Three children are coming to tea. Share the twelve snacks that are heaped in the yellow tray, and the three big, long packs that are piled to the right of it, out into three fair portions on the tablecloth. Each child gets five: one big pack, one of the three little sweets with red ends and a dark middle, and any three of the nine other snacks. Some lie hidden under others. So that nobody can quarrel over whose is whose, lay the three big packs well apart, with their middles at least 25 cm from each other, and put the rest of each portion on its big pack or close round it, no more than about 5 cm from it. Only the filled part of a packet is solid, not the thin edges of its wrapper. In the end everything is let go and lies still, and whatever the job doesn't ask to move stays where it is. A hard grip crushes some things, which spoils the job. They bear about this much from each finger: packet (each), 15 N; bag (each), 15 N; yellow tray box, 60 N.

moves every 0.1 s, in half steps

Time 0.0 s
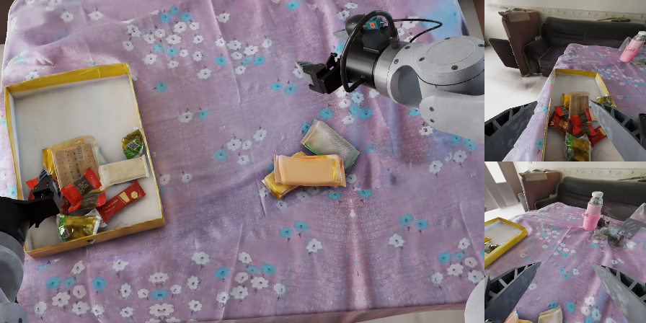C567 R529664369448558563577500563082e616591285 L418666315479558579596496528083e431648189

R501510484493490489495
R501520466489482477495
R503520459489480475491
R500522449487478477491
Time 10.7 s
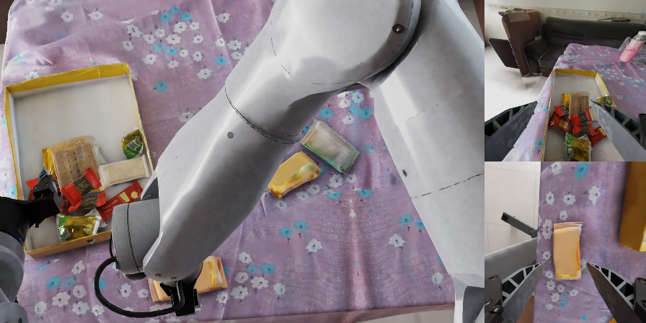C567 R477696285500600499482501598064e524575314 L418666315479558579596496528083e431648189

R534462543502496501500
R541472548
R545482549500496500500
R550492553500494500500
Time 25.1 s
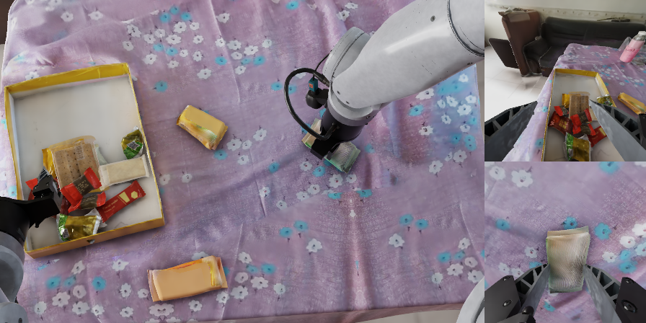C567 R540705343500600500565500576043e567571319 L418666315479558579596496528083e431648189

R500500500500500500495
R500500500500500500495
R500482500500496500495
R500464500500490500506
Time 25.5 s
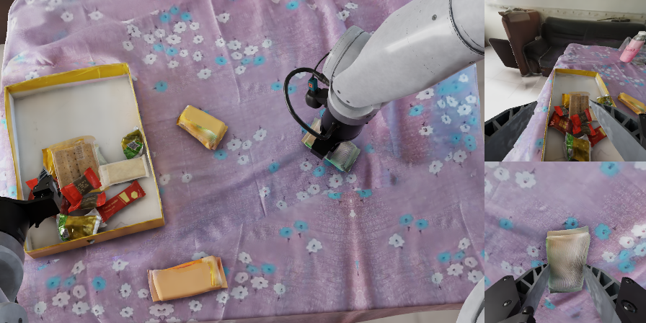C567 R540703343500600500563500578043e567570318 L418666315479558579596496528083e431648189

R501458490500478500500
R501464479500466500500
R499470470500462500500
R498472468500462500500
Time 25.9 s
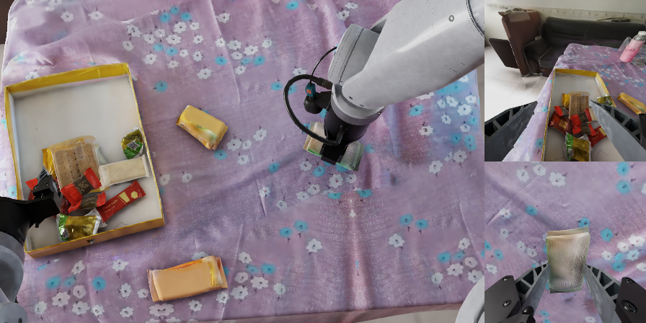C567 R540697338500600500542500591043e568563316 L418666315479558579596496528083e431648189

R500478468500462500500
R501482473500462500500e506480489
R501486473500462500500e503482491
R499488472500462500500
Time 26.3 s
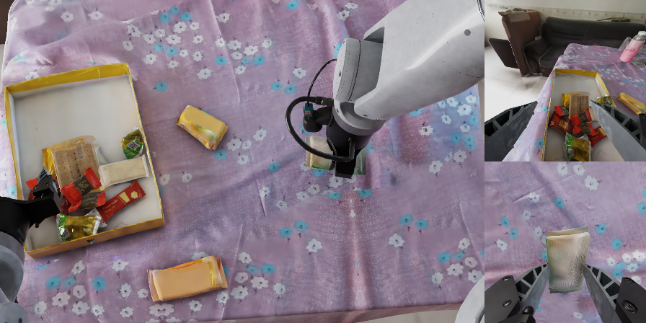C567 R540694334499600500518500598043e568559314 L418666315479558579596496528083e431648189

R501490473498462499500
R503492473498462499500
R502496475501462498500
R503500473501462498500
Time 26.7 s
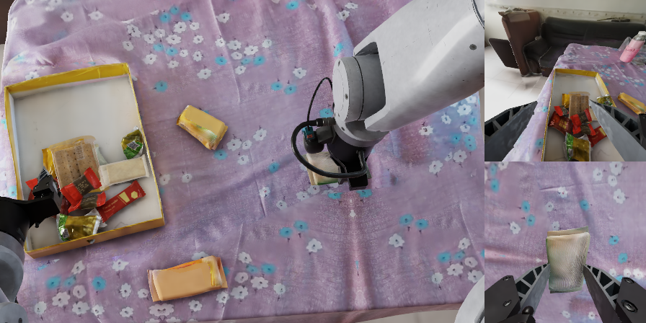C567 R539693328500600500486500599043e565556313 L418666315479558579596496528083e431648189

R502502475500460500500
R502504475500460500500
R502506475501462498500
R504508476499462497500e487502502
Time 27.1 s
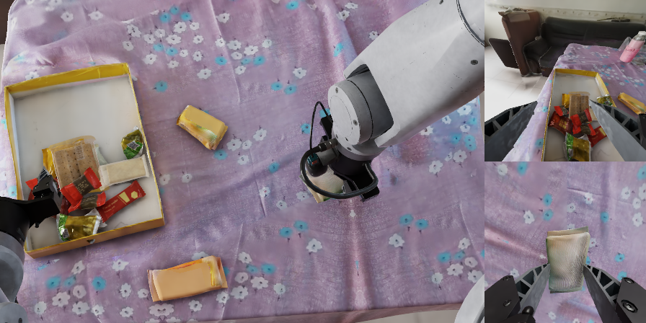C567 R539694323500600501458499591043e560555313 L418666315479558579596496528083e431648189

R504510474499462497500e488504504
R502510475498462499500
R499510477498462499500
R505512479501462498500
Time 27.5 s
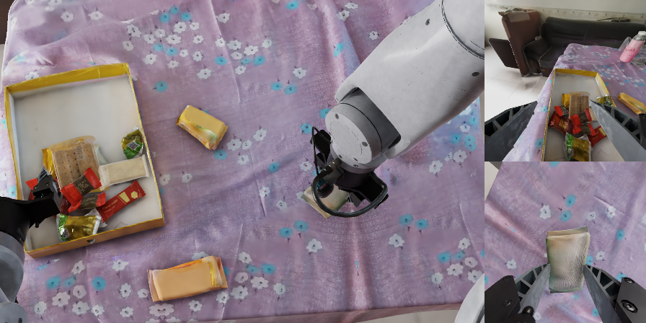C567 R539696319499600501434499575043e557556314 L418666315479558579596496528083e431648189

R505512479500460500500
R505512479498460499500
R506514483499462497500
R504514482499462497500
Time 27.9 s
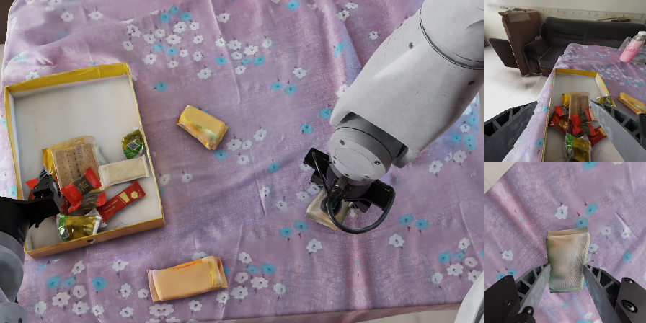C567 R539698316499600500415499553043e551557315 L418666315479558579596496528083e431648189

R504516487499462497500
R506518494501462498500
R507512498501478498500
R505510497499494497500
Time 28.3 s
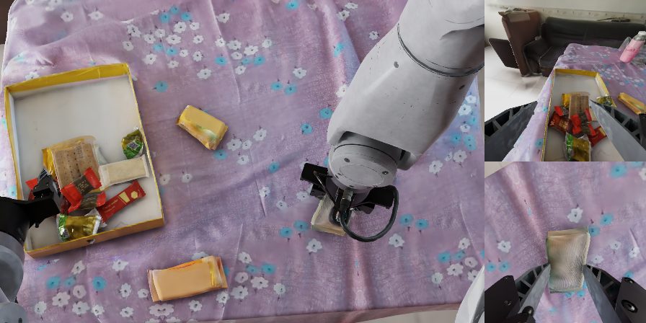C567 R539701315500600500406500535043e546559315 L418666315479558579596496528083e431648189

R502512501
R502514501
R500514500500498500500
R500514500
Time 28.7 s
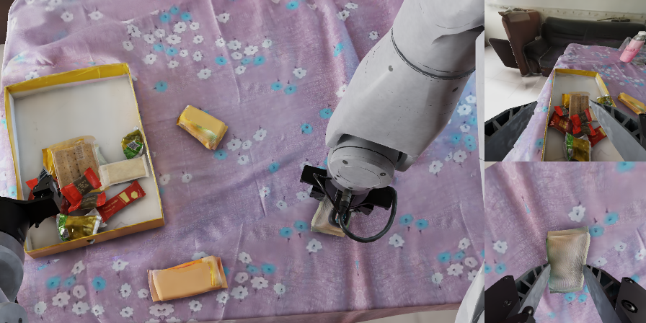C567 R539704315500600500406500535043e545561316 L418666315479558579596496528083e431648189

R500508500
hold
hold
hold
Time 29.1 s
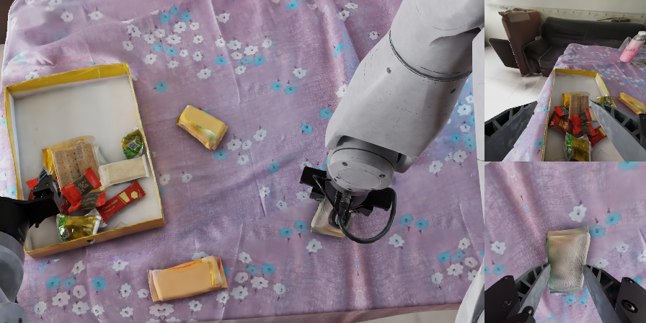C567 R539704315500600500406500534043e545562317 L418666315479558579596496528083e430648190

R500500500500498500522 L510506501491512503495
R500498500500500500522 L520512503480524508495
R500498500500500500514 L525512506477528511491
R500496500 L531514508478526509491e425454536
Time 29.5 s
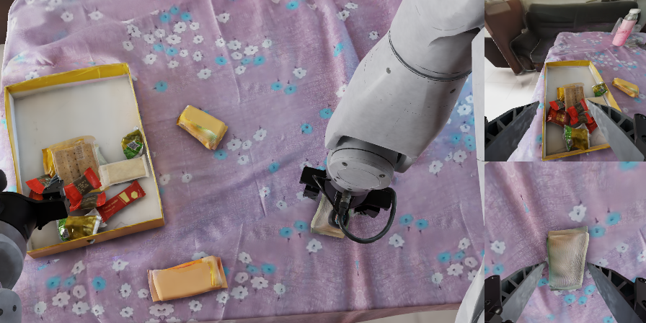C567 R539704315500600500406500534065e545561316 L423669315489568573599503513074e423644194

R502476501 L533516509478528509491e409430539
R502456501 L523516506477528513491
R518446515 L519514506479524512491
R533444528 L515510507484522511491
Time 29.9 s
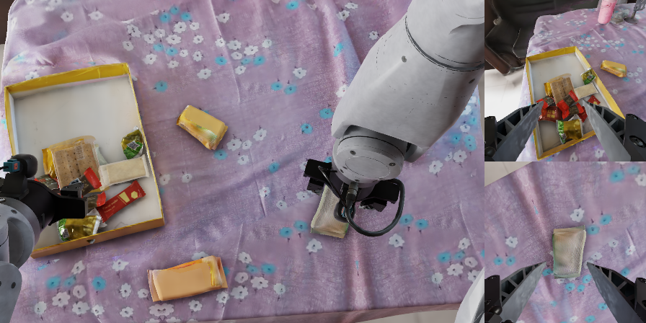C567 R541696316500600499406500533065e547554313 L430672316497578563599509493061e408631203

R540448532 L513508506486518510491
R540448532 L513508504485518508491
R542448533 L513508504485518508491
R545446536 L509506505487518508491
